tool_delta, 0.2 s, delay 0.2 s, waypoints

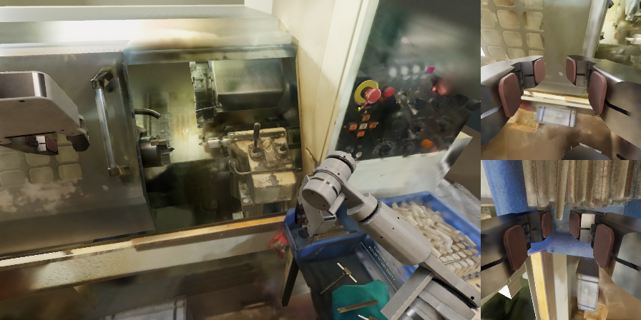R 241 746 555, 2 95 31, 11 30 -95, 36. L -407 300 449, -30 72 63, 93 8 35, 44. Base. Camera 806, 0 60 80, 100 0 0

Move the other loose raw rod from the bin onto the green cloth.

R502501502501500500496 L501499500499499499501 B500500500
